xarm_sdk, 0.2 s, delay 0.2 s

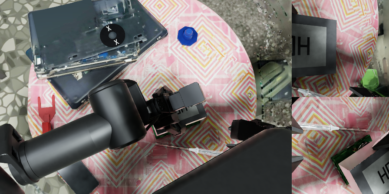R 98 -208 90, 25 34 -91, 81 -58 1, 39. L 238 -94 105, -4 -48 -88, -99 10 -1, 95. Camera 153 42 910, 19 -9 -98, -44 -90 0
right.set_servo_cartesian([97.6, -207.6, 90.1, 179.2, -24.8, 54.8])
right.set_gripper_position(311)
left.set_servo_cartesian([237.6, -94.3, 105.5, -179.2, -28.5, -96.4])
left.set_gripper_position(757)

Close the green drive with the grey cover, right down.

right.set_servo_cartesian([97.4, -207.5, 90.2, 179.1, -24.9, 54.8])
right.set_gripper_position(321)
left.set_servo_cartesian([234.8, -92.6, 69.9, -179.8, -28.2, -96.2])
left.set_gripper_position(675)
